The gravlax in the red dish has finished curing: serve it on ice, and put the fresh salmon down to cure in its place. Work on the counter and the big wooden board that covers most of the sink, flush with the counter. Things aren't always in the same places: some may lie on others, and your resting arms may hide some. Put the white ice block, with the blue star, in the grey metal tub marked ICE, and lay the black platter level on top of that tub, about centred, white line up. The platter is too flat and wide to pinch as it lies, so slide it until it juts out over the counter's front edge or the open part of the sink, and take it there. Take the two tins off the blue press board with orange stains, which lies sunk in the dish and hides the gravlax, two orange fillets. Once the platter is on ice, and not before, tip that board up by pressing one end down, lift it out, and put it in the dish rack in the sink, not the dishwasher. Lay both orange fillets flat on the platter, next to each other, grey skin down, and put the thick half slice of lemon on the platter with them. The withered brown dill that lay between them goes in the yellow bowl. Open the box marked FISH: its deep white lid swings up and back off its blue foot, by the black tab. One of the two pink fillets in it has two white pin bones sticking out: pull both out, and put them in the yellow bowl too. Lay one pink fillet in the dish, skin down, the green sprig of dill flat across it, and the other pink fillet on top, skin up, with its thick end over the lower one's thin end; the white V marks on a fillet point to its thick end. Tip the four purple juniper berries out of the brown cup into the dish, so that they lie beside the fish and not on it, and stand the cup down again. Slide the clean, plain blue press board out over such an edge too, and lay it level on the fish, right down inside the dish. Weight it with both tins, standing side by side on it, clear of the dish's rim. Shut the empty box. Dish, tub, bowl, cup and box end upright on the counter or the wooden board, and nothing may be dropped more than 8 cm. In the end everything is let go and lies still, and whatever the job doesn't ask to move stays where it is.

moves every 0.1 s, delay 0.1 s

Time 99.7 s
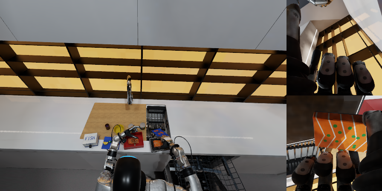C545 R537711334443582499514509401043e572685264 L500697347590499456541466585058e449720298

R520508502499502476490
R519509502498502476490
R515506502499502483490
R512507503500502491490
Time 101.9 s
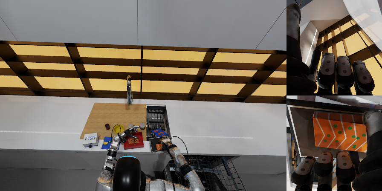C545 R543721333472596494517499401043e572680267 L500697347590499456541466585058e449720298

R507496505502502498490
R508497505502503498490
R508497504502502498490
R508497504502502498490
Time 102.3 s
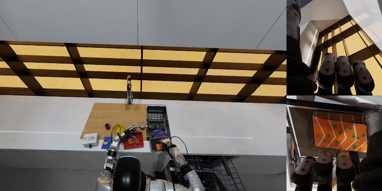C545 R543721333472596494517499402043e572680267 L500697347590499456541466585058e449720298

R507496505502502498490
R507495506503502498490
R507495506503502498490
R508497505502502498490
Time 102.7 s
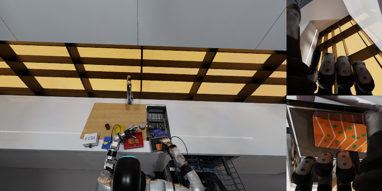C545 R543721333472596494517499401043e572680267 L500697347590499456541466585058e449720298

R508496505502503498490
R508496505502503498490
R507496505502502498490
R507496505502502498490
R507496505502502498490
R508497504502502498490
R507497505502502498490
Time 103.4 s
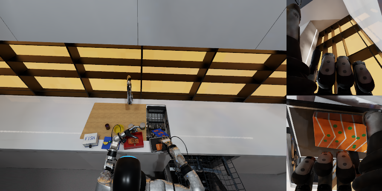C545 R543721333472596494517499401043e572680267 L500697347590499456541466585058e449720298

R508496505502502498490
R508496506503502498490
R508497504502502498490
R507496505502502498490
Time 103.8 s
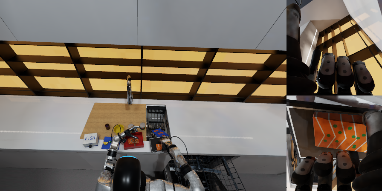C545 R543721333472596494517499401043e572680267 L500697347590499456541466585058e449720298

R507496505503502498490
R507496505503502498490
R508496505502503498490
R508494507503502498490
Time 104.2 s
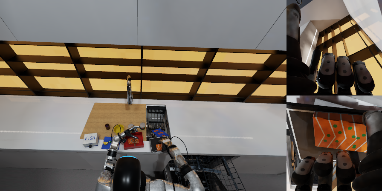C545 R543722333472596494517499401043e572680266 L500697347590499456541466585058e449720298

R507494506503502498490
R507496505502502498490
R507496505502502498490
R514498508503504499490 L498504500504503506500
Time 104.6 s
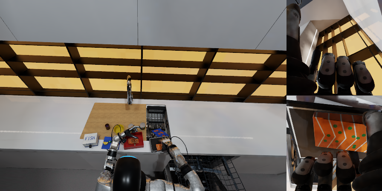C545 R543721333472596494517499401043e572680267 L500697347590499456541466585058e449719298

R520500511504505500490 L496509499509506511500
R521503512504505500490 L495511499512509515496
R519506511504504500490 L496512498513509517500
R514503508503503499490 L496511498513509518500
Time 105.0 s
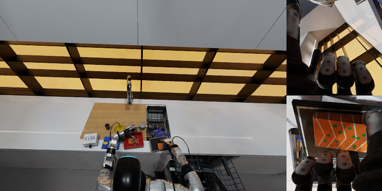C545 R546723335470595497514501401043e572682267 L498699347586514450551463578058e447716301

R511500506503502498490 L496512498512509518500
R509499503501503497514 L495511498512509517493
R509499503501503497514 L495512498512509517493
R509499503501503498507 L494511498513508517493
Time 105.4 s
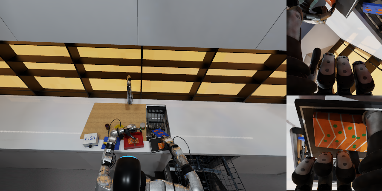C545 R547723336469595499514503401047e572683267 L497701346574538445567464565053e446710306

R508498503501502498500 L494511499513508517500
R510489503501502498500 L494511499513509517495
R512481503501502498500 L494511499513509518500
R513474504502502498500 L493511499513508518495
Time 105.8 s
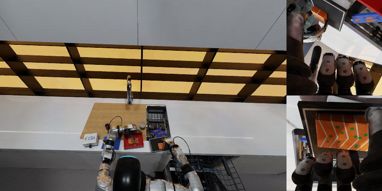C545 R548722335470595497513501401050e572682266 L495704345556563446581469550045e447703310

R513471506503502499500 L493511499512508518500
R510479506503502499500 L494510499512508517495
R508487505502502499500 L494510500513508517500
R507493504 L495510499513508517494
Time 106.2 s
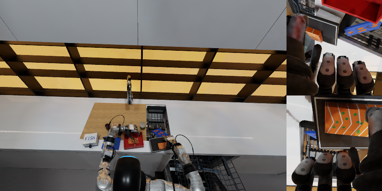C545 R550716336470595498513502401050e572679266 L493707344537580453591480537038e448697313

R507494504 L495510500513509518500
R507494504502502499500 L495510500513509518495
R507494504502502499500 L495510500513508517500
R507494504502502498500 L494521499509506513500
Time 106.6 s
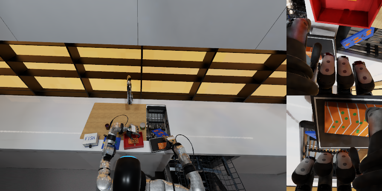C545 R550716336470595498513502401050e572678266 L492710344518591462596492526031e449694314

R507495504502502498500 L495527499507504509500e496502499
R507495504502502498500 L496529500504503505500e495504498
R507495504502502498500 L496527500503502505500
R507495504502502498500 L498517500501501503500
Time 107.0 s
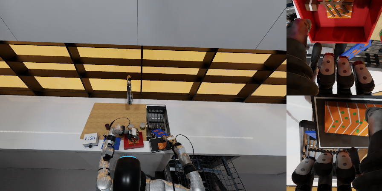C545 R550716336470595498513502401050e572678266 L491719343506595469598500520031e449695314

R507495504502502498500 L498513500
R508495505502502498500 L499511500
R508495505502502498500 L499512500
R506496503 L500509501501500500500
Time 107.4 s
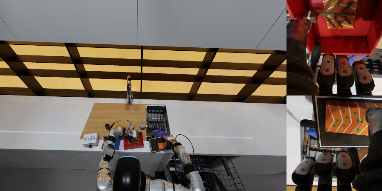C545 R550716336470596499513503401050e572678266 L491724343504595470598502519031e449697313

R505498502 L500509500
R504498502 L499508500
R504496503 L499508500
R504497502 L500506501
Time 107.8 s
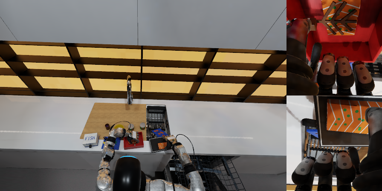C545 R550715336470596499513503401050e572678266 L490728342504595470598502519031e449698313

R505498502 L500504501
R505498502 L500502501
R505497502
R504497502
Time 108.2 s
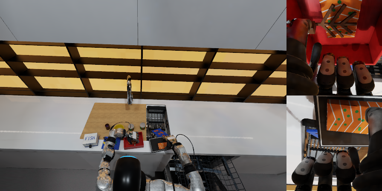C545 R550716336470596499513503401050e572678266 L490729343503596471598502519031e449698313

R504497502
R504497503
R505497503
R505497503
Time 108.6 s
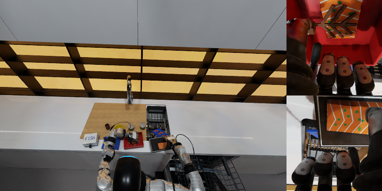C545 R550715336470596499513503401050e572678266 L490729343504595470598502519031e449698313

R505498502
R505498502
R505498502
R505498502
R505498502
R505498502
R505498502
R504498502
R502499501
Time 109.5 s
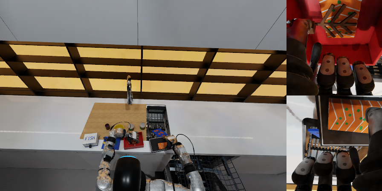C545 R551715337471596499512503401050e572678266 L490729343504595470598502519031e449698313

hold
hold
R501498501
hold
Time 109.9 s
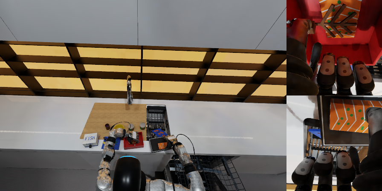C545 R551715337471596499512503401050e572678266 L490729343504595470598502519031e449698313

hold
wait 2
L497504499499497494500
L493507498498493488500
L494512497498494489500
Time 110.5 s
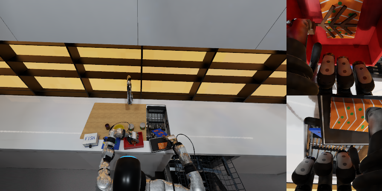C545 R551715337471596500512503401050e572678266 L490730342509595469598498522031e448699312

L499512497500497493500
L500509498
L500506498
L500502499500500500471
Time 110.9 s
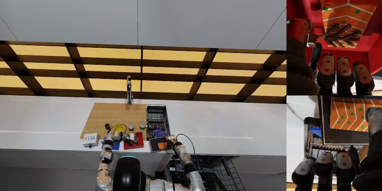C545 R551715337471596500512503401050e572678266 L489733342518593469596490526030e445704310

L500501499500500500471
L500501499500500500493
L500501498500500500493
L499502498499500500493
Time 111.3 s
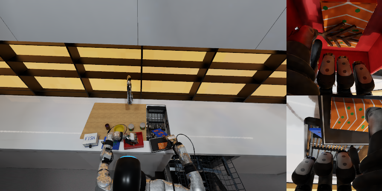C545 R551715337471596500512503401050e572678266 L489733342517594470596491526009e445704310

L499487499
L498474501
L494468506498493498493
L490470511497486497493
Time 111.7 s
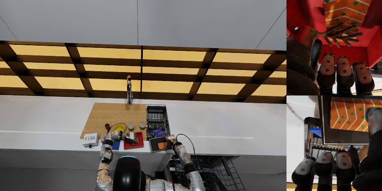C545 R551715337471596500512503401050e572678266 L488729342517594469596492527009e444703310

L486475515495481497493
L484478517495480497493e483495495
L483483519495479497493e484495495
L483489518494479498493
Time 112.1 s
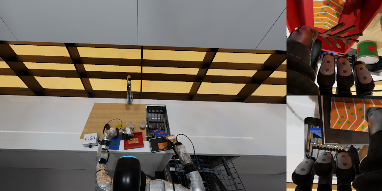C545 R551715337471596500512503401050e572678266 L482720348525592470587492548009e439702308

L485493517494480497493
L483496518494479497493
L481498519495478497493
L480500520495478499493
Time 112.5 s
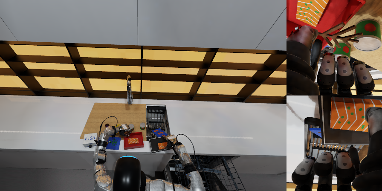C545 R551715337471596500512503401050e572678266 L477718355535589471573494568009e436701307

L479500521496478499493
L479501521496478499493
L479503520495477499493
L479505520495477499493
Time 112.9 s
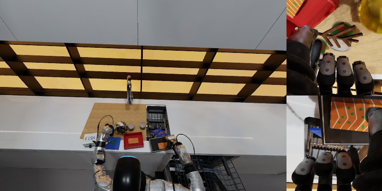C545 R551715337471596500512503401050e572678266 L471718362543587476553497585009e434702306

L478509520495477499493
L477512521495478499493
L479516519495479500493
L481516516496481500494
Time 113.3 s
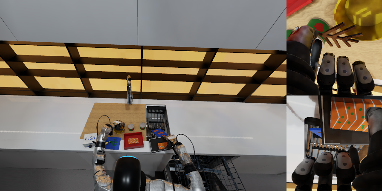C545 R551715337471596500512503401050e572678266 L464721368550585483529502596009e434702305

L485513513497485500494
L489510507498491501494
L492511503498495501494
L496510502
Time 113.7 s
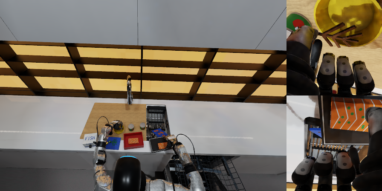C545 R551715337471596500512503401051e572678266 L460724372553584488514505599009e435703306

L496512501
L496512500
L496512500500499502494
L497512499
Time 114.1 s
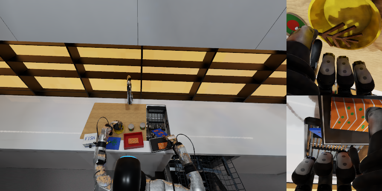C545 R551715337471596500512503401051e572678266 L460727373554584489512505599009e436703306

L497512499
L497508499
L498506499
L498504499
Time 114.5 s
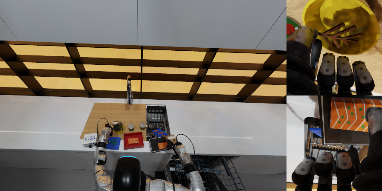C545 R551715337471596500512503401051e572678266 L459729373554584489512505599009e436704306

L498504499
L497504499
L498503499
L498503499
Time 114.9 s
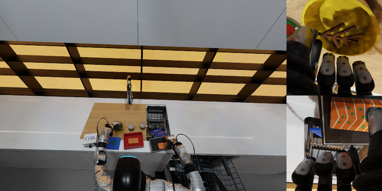C545 R551715337471596500512503401051e572678266 L459730373554584489512505599009e436704306

L498502499
L498502499
L498502499
L498502499
L498502499
L498502499
L499502499
L499501500
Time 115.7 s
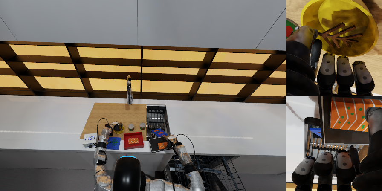C545 R551715337471596500512503401051e572678266 L459730373553584489512505599009e436704305

hold
hold
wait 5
R498486500 L500503500
R497472501 L500507499
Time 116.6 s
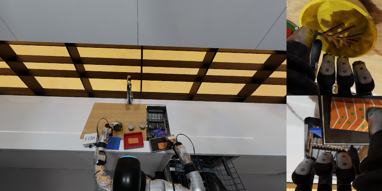C545 R551714337472596500512503401051e572677266 L459731373553584489512506599009e436704305

R482479503 L500506499
R468494506 L500505498
R461510505 L500504499
R462519503496501501500 L501503499499499500518
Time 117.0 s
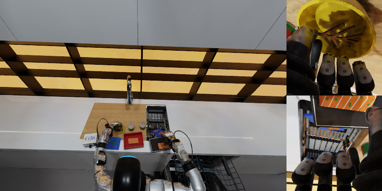C545 R544706340472596504514508401051e571674269 L459731373552585490512505599009e436704305

R465525501494502499500 L501503499499499500518
R465521503495501497500 L501502499499500500511
R465519504497501497505 L502502498
R465517504498502497505 L502502498
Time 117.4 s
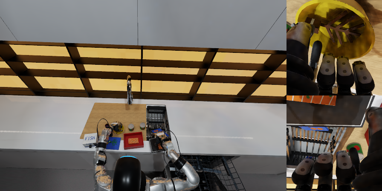C545 R529711342470595501514505401052e570683280 L458732373552585490511505599020e436705305

R465516504498502497500 L501501499
R464514506499501497500 L499496499
R464514506499501497500 L496491500
R464514506499501497500 L494488500
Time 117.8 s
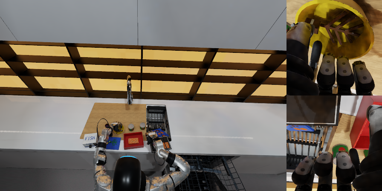C545 R515715344471596499514503401054e563690293 L458731373552585489511506599020e436704305

R465513507500501497505 L494486501
R465513508500501497505 L494486500
R464512508 L494486500
R464512509 L497491500
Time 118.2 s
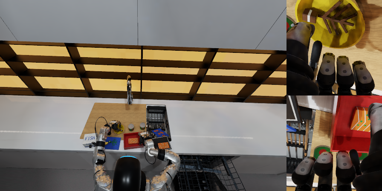C545 R501720346472596497514501401057e552693304 L455727374551585489511506599020e435702306

R467511508 L500496499
R472509508502500498500
R477506507503499498500
R486502505503499498500
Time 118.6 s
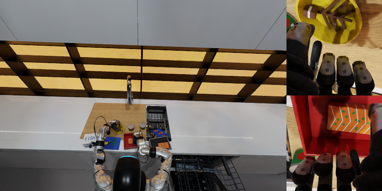C545 R490724348473596496513499401057e541695309 L455725374551585489511506599020e434701306

R490504504503499498500
R492506502503498499500
R491507501503498499500
R492507500503498499500
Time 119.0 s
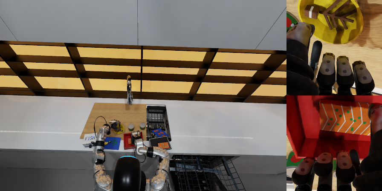C545 R487727349473596497511499401057e538697310 L455725374552585489511506599020e434701306

R491506500503498499500
R492505501503498499500
R492505501502497499500
R492505500502497499500
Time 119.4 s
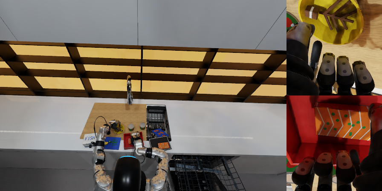C545 R486730350474596497510500401057e536699310 L455725373552585489511506599020e434701306

R493503499502497500500
R494500499503497500500
R494497499503497500500
R494496499503497499500
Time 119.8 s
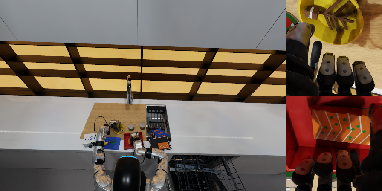C545 R486732350474596497511500401057e536700309 L455725373552585489511506599020e434701306

R494496499502497499500
R494496499502497499500
R494496499502497500500
R494496498502497500500
R494496498502497500500
R494496498502497500500
R494496499502497500500
R494496499502498500500
R494496499502498500500
R494496499502498500500
R494496499502497500500
R494496499502497500500
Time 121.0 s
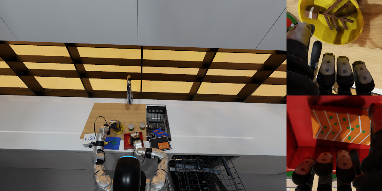C545 R485733350474596497511500401057e536700309 L455725373552585489511506599020e434701306

R496496499502497499500
R496496500502498500500
R496496499502498500500
R496497499502498500500
R496497499502498500500
R496497499
R496497499
R496497499
R496497499
R496497499502498499500
R497498499
R498499500
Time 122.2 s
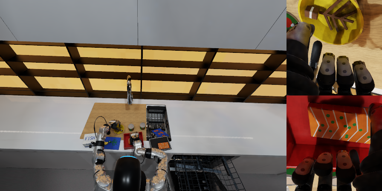C545 R485732350474597498512501401057e535700309 L455725373552585489511506599020e434701306

R498499500
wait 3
R495504500501498500500
R492509500502498500500
R492512500
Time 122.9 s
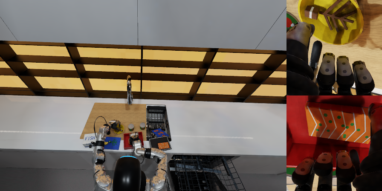C545 R483732350474597498513502401057e535700309 L455725373552585489511506599020e434701306

R496514501
R499509501
R500504500
R500502499500499499470
